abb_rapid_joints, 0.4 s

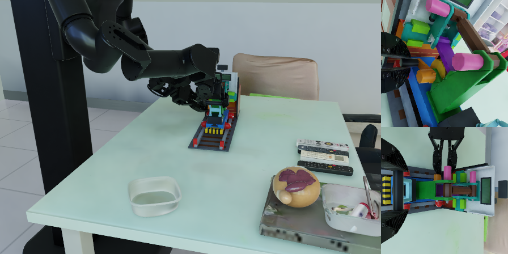R joints -43 -24 72 -89 -22 26 36, 373 139 140, -4 77 -64, 100 5 0, 64. L joints 22 34 -30 -116 21 42 61, 301 308 68, 70 48 -53, 3 -76 -65, 15. Camera 648 -1114 556, -26 89 -37, 96 28 0
T_ROB_R: MoveAbsJ [-43.1,-23.6,71.8,-89.4,-21.6,26.3,36.2], vmax, fine, tool0;
T_ROB_R: g_MoveTo 63.8;
T_ROB_L: MoveAbsJ [21.8,33.8,-30.1,-115.8,20.8,41.8,61.2], vmax, fine, tool0;
T_ROB_L: g_MoveTo 15.3;

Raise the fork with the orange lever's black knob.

T_ROB_R: g_MoveTo 23.1;
T_ROB_L: MoveAbsJ [22.9,34.8,-28.9,-119.1,21.6,43.6,62.0], vmax, fine, tool0;
T_ROB_L: g_MoveTo 0.0;
